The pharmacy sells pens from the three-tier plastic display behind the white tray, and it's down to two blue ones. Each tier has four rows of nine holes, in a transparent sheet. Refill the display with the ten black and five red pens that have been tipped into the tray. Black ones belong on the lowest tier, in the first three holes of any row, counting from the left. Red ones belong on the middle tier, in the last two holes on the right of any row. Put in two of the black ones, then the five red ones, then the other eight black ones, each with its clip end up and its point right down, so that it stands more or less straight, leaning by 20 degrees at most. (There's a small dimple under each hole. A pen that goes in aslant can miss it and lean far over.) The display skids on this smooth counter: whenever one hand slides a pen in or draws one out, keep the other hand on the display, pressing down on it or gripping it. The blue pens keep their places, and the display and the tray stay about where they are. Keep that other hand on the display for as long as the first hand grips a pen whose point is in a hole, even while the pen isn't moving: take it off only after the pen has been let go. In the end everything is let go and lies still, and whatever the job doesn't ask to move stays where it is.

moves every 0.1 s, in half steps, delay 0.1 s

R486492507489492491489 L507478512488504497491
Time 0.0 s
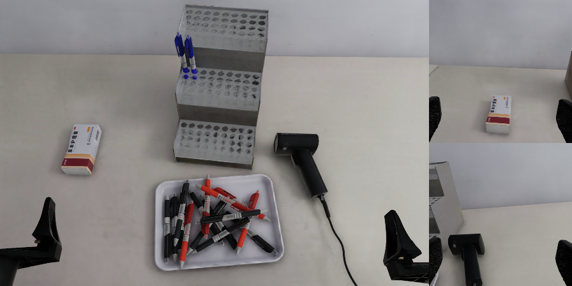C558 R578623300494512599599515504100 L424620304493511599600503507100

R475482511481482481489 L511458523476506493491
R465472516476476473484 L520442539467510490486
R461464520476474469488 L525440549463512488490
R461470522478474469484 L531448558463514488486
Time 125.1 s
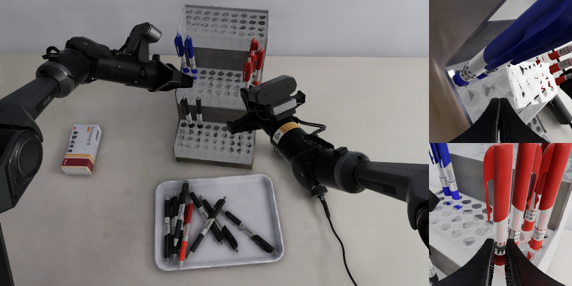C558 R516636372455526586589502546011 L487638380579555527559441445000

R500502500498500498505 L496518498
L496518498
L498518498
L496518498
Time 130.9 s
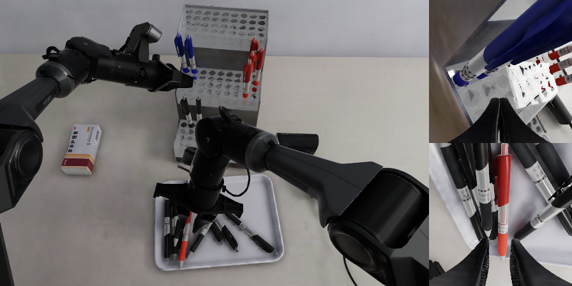C558 R486666308469590468595527485019 L487638380579555527559441445000

R498530492 L496518498
R496526494 L498518498
R496526494 L498518498
R498526494 L496518498
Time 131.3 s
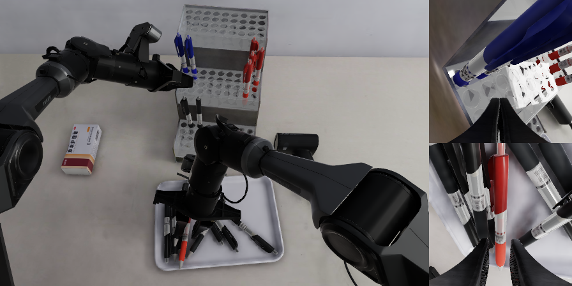C558 R486669307469589468595527484019 L487638380579555527559441445000

R500520496 L496518498
R498520496 L496518498
R498520496 L498518498
R496522494 L496518498
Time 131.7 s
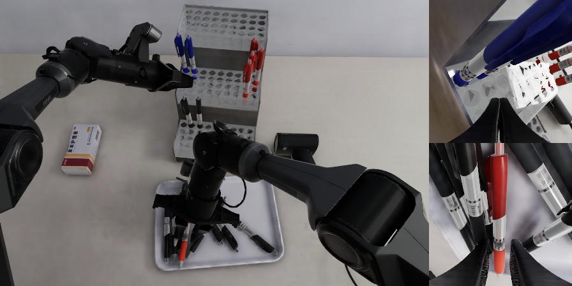C558 R485672306469589468595527484019 L487638380579555527559441445000

R498518496 L496518498
R500512498 L496518498
R502508500 L498518498
R502506502 L498518498
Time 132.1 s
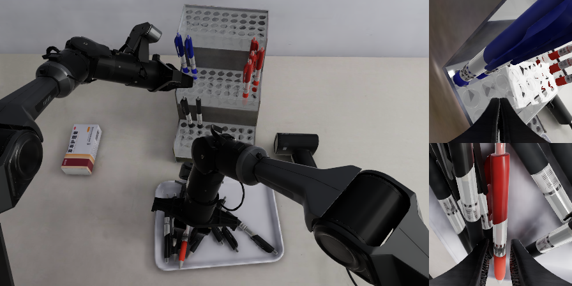C558 R484673306469589468595527484019 L487638380579555527559441445000

R502506502 L496518498
R502506502 L496518498
R502506500 L496518498
R502504500 L498518498
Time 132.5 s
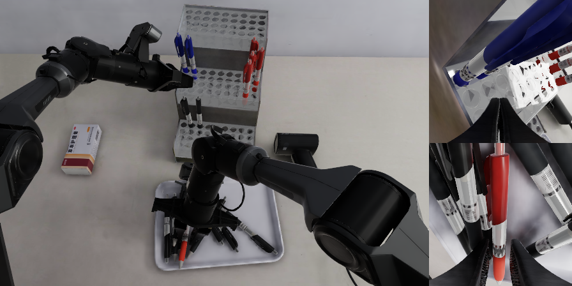C558 R485674306469590468595527485019 L487638380579555527559441445000

L498518498
L496518498
L496518498
L496518498
L498518498
L498518498
R502502500498498500482 L496518498
R502502500498498500482 L496518498
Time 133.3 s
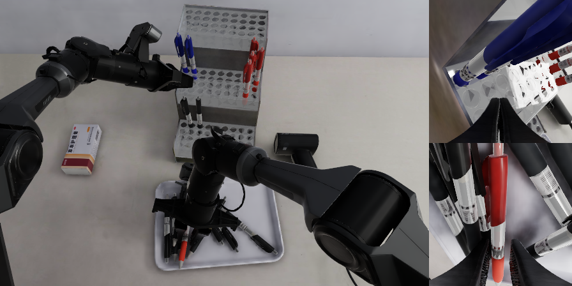C558 R484674306469589468595528485010 L487638380579555527559441445000

R502502500500500498491 L496518498
R500502500500500498491 L498518498
R500500500500500498491 L498518498
R500482500 L496518498
R500464500 L496518498
